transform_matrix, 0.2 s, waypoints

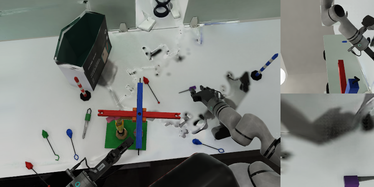R 309 -357 61, 69 -20 -70, 29 96 1, 34. L 249 4 295, 17 -98 -4, 5 5 -100, 28. Camera 124 49 1017, 30 -20 -93, -57 -82 0
right matrix: -0.667 0.288 0.688 0.309 0.210 0.958 -0.197 -0.357 -0.715 0.013 -0.699 0.061; gripper: 0.034
left matrix: -0.985 0.045 0.167 0.249 -0.164 0.053 -0.985 0.004 -0.054 -0.998 -0.045 0.295; gripper: 0.028

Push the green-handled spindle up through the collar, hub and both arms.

right matrix: -0.666 0.291 0.686 0.309 0.216 0.957 -0.196 -0.357 -0.714 0.018 -0.700 0.061
left matrix: -0.977 0.163 0.137 0.283 -0.103 0.198 -0.975 0.017 -0.186 -0.967 -0.176 0.263; gripper: 0.035
